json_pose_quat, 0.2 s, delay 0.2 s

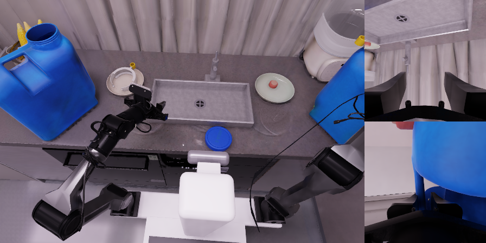R 345 -674 366, 63 -75 -19, -12 15 -98, 19. L 300 165 244, 79 -36 -50, 41 91 0, 53. Camera -155 43 857, 52 3 -85, 4 -100 -1
{"right": {"position": [0.345, -0.674, 0.366], "rotation": [0.220, -0.262, 0.727, -0.595], "gripper": 0.019}, "left": {"position": [0.300, 0.165, 0.244], "rotation": [0.490, 0.181, 0.846, -0.106], "gripper": 0.053}}

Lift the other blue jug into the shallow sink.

{"right": {"position": [0.345, -0.673, 0.402], "rotation": [0.229, -0.256, 0.724, -0.598], "gripper": 0.000}, "left": {"position": [0.301, 0.164, 0.244], "rotation": [0.491, 0.184, 0.845, -0.105]}}
